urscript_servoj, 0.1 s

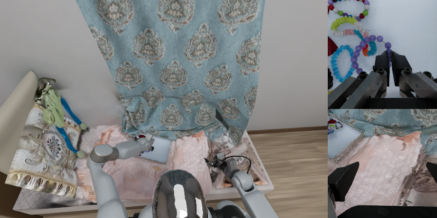R joints -105 43 56 128 47 -34 -8, 413 -315 275, 77 25 -58, 30 -95 -2, 98. L joints -20 -66 94 -71 -108 25 -17, 614 108 65, 37 -16 -91, -50 -86 -6, 8. Camera -69 42 1345, 66 -4 -75, -7 -100 0
servoj([-1.8284, 0.7558, 0.9794, 2.2289, 0.8161, -0.5948, -0.1405]) # right
rq_move(0) # right
servoj([-0.3437, -1.1550, 1.6468, -1.2305, -1.8808, 0.4341, -0.2980]) # left
rq_move(235) # left

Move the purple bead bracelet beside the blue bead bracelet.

servoj([-0.3427, -1.1217, 1.6303, -1.2884, -1.9254, 0.4162, -0.3717]) # left
rq_move(253) # left
